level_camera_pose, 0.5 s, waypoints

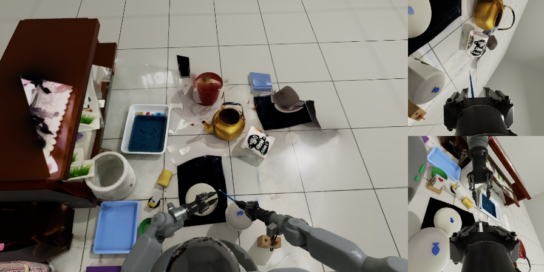R 151 1173 288, -70 49 51, -3 -74 67, 7. L 59 1195 325, 80 34 49, -1 -81 59, 36. Camera 1542, 0 88 48, 100 0 0
R538793322430549551497426567007 L515799331580534549499419559036

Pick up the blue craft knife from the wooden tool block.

R533795325426542553499421561000
